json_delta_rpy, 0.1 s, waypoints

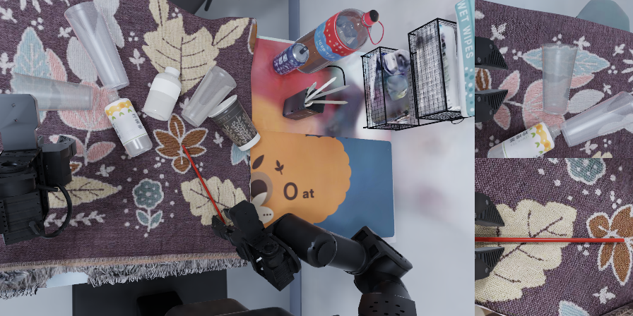R 182 -104 33, 24 13 -96, 48 -88 0, 28. L 362 283 158, 31 2 -95, 7 -100 0, 27. Camera 299 195 859, 5 -39 -92, -2 -92 39

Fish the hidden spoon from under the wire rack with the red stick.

{"right": {"position": {"x": 3.0, "y": -1.5, "z": 1.6}, "rotation": {"roll": 0.0, "pitch": -0.3, "yaw": -0.6}}, "left": {"position": {"x": 0.4, "y": 0.3, "z": 0.1}, "rotation": {"roll": 0.2, "pitch": 0.0, "yaw": -0.2}, "grip": 0.26}}
